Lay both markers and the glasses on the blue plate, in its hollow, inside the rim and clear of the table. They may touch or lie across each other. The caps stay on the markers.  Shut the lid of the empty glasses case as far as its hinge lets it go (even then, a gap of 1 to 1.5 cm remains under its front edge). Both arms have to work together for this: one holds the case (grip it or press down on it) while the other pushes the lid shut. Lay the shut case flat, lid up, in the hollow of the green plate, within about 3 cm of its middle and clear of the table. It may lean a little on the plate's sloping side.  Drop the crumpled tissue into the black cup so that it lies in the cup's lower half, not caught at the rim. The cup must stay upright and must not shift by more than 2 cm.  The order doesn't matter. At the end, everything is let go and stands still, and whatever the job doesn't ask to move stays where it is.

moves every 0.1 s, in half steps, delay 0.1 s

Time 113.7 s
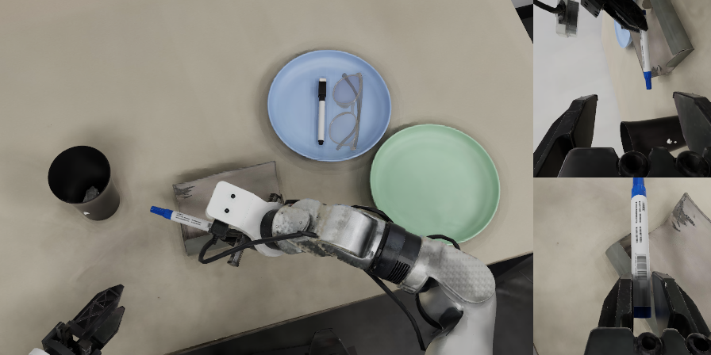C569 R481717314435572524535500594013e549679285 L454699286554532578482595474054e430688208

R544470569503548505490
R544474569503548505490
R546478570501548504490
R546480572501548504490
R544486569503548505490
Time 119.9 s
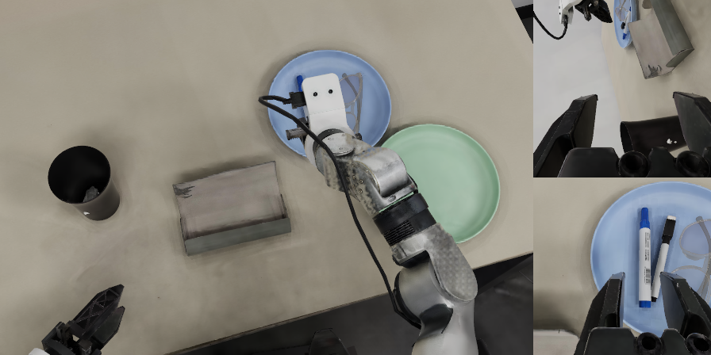C569 R513716352483571568596499526024e545679286 L454699286554532578482595474054e430688208

R488502470499454496500
R490502472501456496500
R492506473499456496500
R494504473501456496500
R494502475501456496500
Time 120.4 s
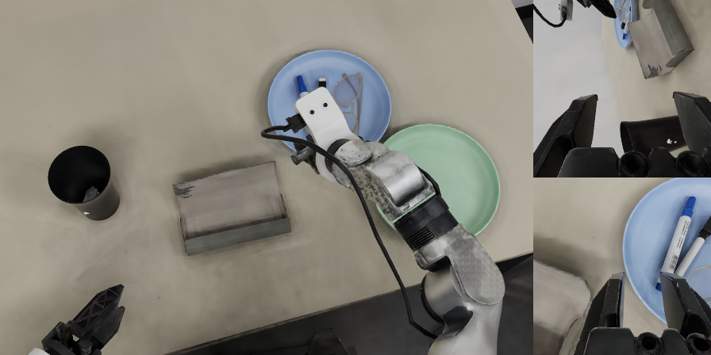C569 R510717345462574555582499557024e551677285 L454699286554532578482595474054e430688208

R489496476505454497500
R491498478503454496500
R493498479504456499500
R495498479504456499500
R497498479503456496500
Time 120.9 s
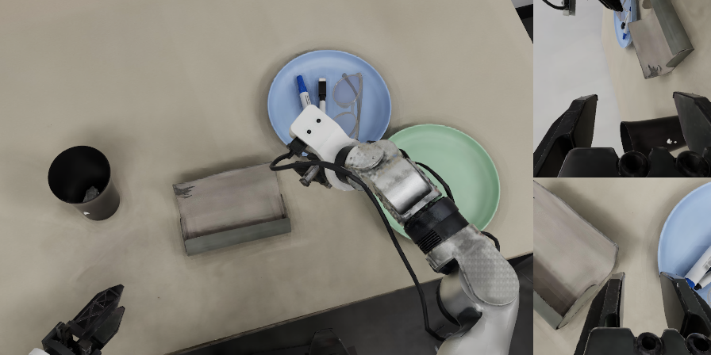C569 R508719338446576536555499583024e554675284 L454699286554532578482595474054e430688208

R495498479503456496500
R497498481503456496500
R497500479502456498500
R497498479505456497500
R495500477502456498500
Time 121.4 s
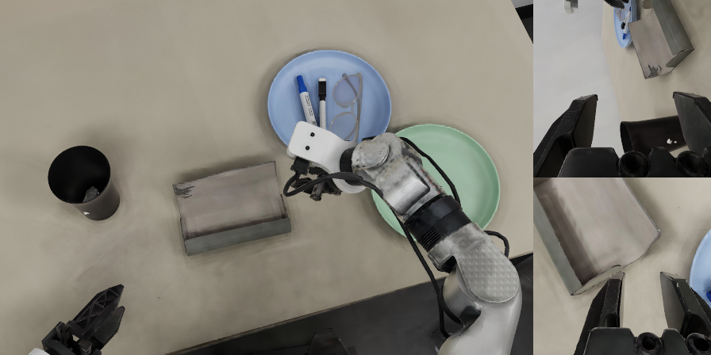C569 R507721331439578515524500597024e554674285 L454699286554532578482595474054e430688208

R493498477502454498500
R498496490504470499500
R499496492504474499500
R498496490502474498500
R498498488502472498500
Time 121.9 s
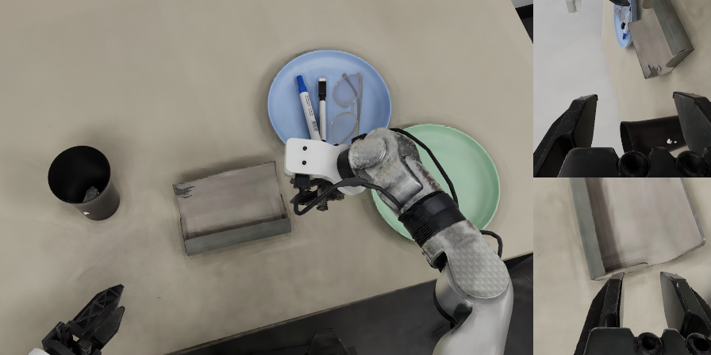C569 R506722327438579499501502600024e552674285 L454699286554532578482595474054e430688208

R498498490504474499500
R499498490504474501500
R498496490504474501500
R499496494502480498500
R500494498504488499500
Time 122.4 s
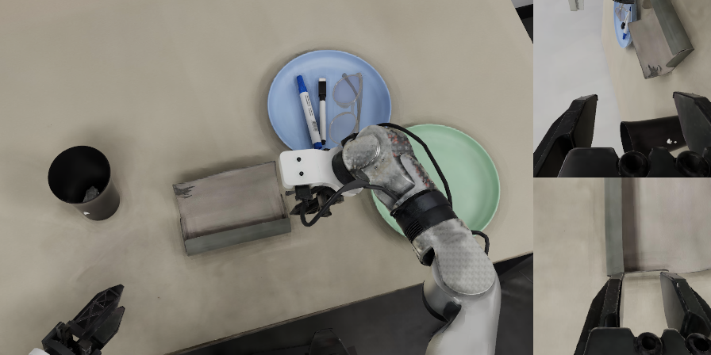C569 R505723323440579487481502598024e549675286 L454699286554532578482595474054e430688208

R501494504504496501500
R501494504
R501494506
R501494506
R501494506
R501494504
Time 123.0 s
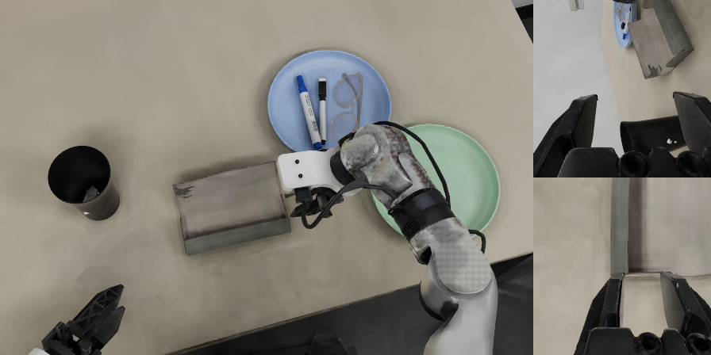C569 R505723322441579485478502598024e548675286 L454699286554532578482595474054e430688208

R499494504
R499494504
R501496506
R501496506
R501496506
R499494504
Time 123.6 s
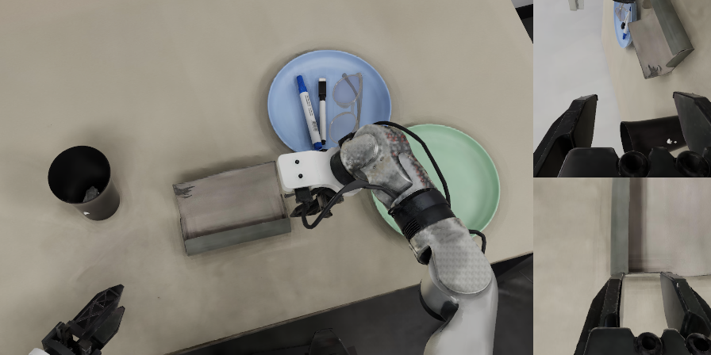C569 R505723322441579485478502598024e548675286 L454699286554532578482595474054e430688208

R499494504
R499496504
R501496506
R501496506
R499496504
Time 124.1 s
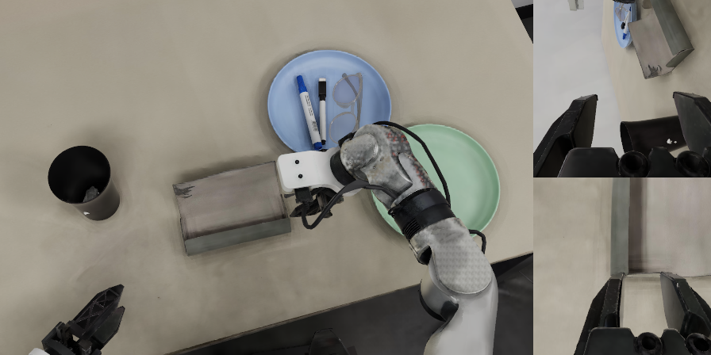C569 R505723322441579485478502597024e548675286 L454699286554532578482595474054e430688208

R499494504
R499494504
R499494504
R499494504
R499496504
R499494504
R499494504
R492508501502500500540
R486520500502500500540
R488520500502500500540
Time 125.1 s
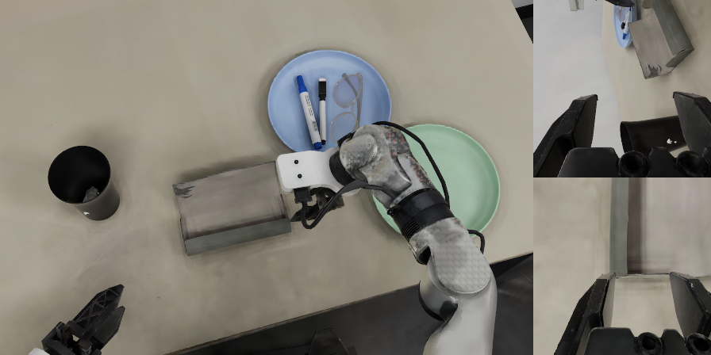C569 R504723322441579485478502597048e548675286 L454699286554532578482595474054e430688208

R494522501502502500521
R498522502502502500508
R496520499
R498518502
R502518502
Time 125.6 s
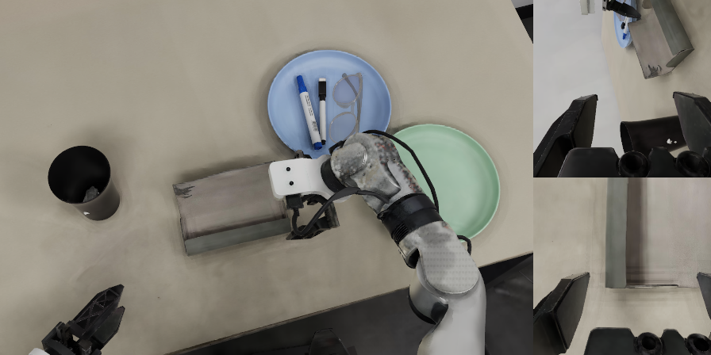C569 R502728322441579486478501598078e545678286 L454699286554532578482595474054e430688208

R502516502
R504514503
R504516501
R504514501
R502508500
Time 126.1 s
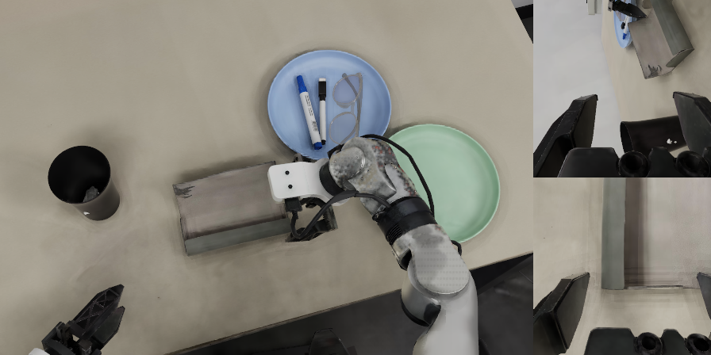C569 R502731322441579486478501598078e543680286 L454699286554532578482595474054e430688208

hold
hold
hold
R502502500500500500460 L500500500500500500515
R502500500500500500460 L500500500500500500515
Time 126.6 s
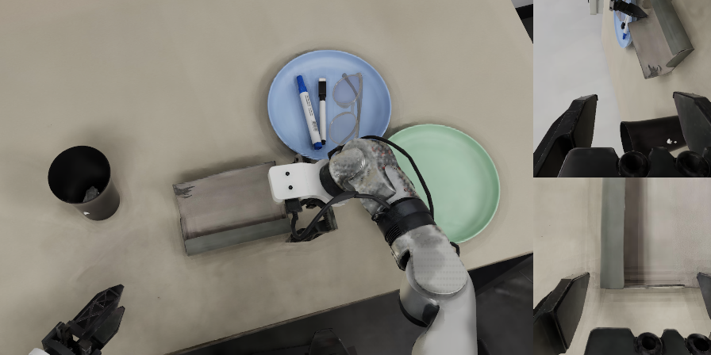C569 R502732322441579486479501598071e543680286 L454699286554532578482595474058e430688208

R502500500500500500460 L500500500500500500509
R502500500500500500460
R502500500500500500460
R502500500500500500460
hold
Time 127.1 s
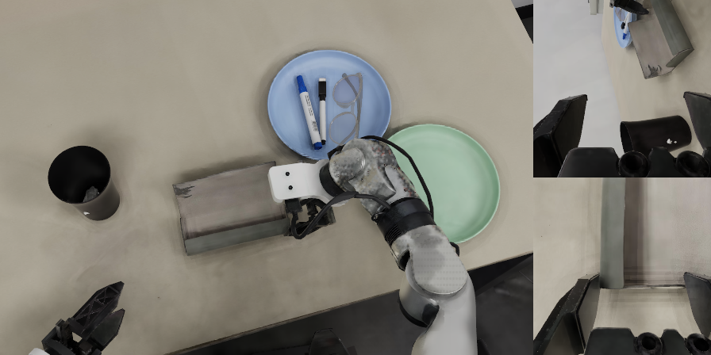C569 R502732322440579486478501598059e544680286 L454699286554532578482595474069e430689209

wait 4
R512496488500506500490 L522510517
R522490475500512500490 L543522535
R520484459498514500490 L560530545
R497486463498506502490 L544528531
R495496469499506504490 L546530529
R502506476499510504490 L551532536
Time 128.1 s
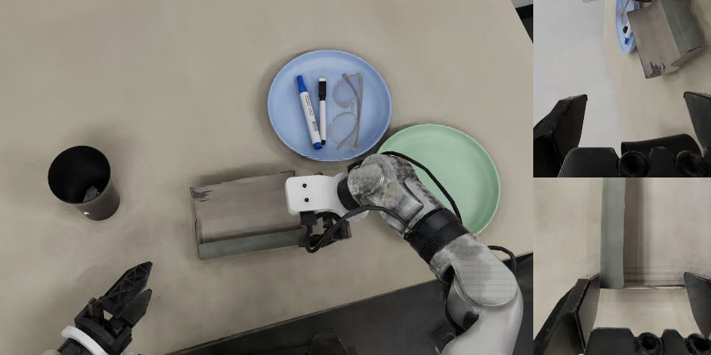C569 R508730317441580491486501599059e556677283 L462702293554531579483595474069e431695215

R513506478500512502490 L560530543
R505502482502508502490 L544528529
R499500490 L539526522
R498498498 L533522521
L533518523
